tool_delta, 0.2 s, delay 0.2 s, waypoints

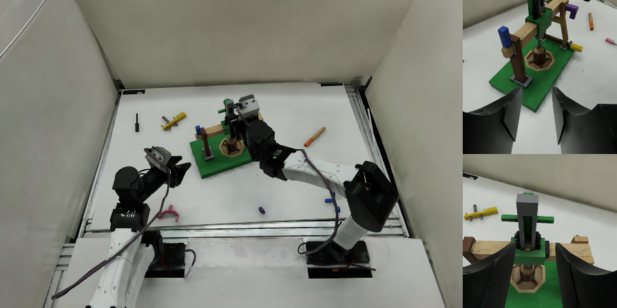R 2 690 573, -34 6 94, 94 -6 34, 46. L -176 729 429, 62 8 78, 79 -1 -62, 36. Camera 964, -2 85 53, 100 3 0

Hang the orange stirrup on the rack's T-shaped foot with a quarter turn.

R467556464486472482501 L500500500500500500499
